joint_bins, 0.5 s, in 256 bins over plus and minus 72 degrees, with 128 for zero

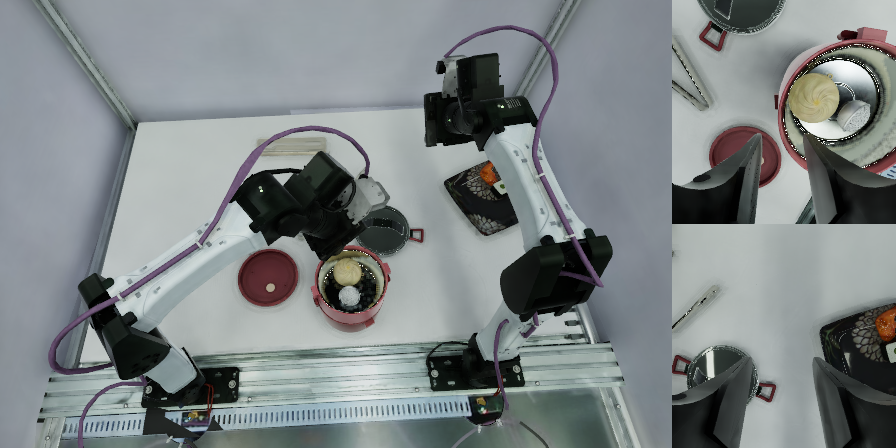R joints 6 102 105 -50 -1 0, 451 -251 252, 69 9 -72, 12 -99 -1, 51. L joints -53 97 100 -62 7 10, 225 -15 219, 22 -48 -85, -91 -42 0, 35. Camera -86 -7 876, 47 -2 -88, -5 -100 -1

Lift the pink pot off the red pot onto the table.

128 128 128 128 128 128 146 128 128 129 127 128 129 101
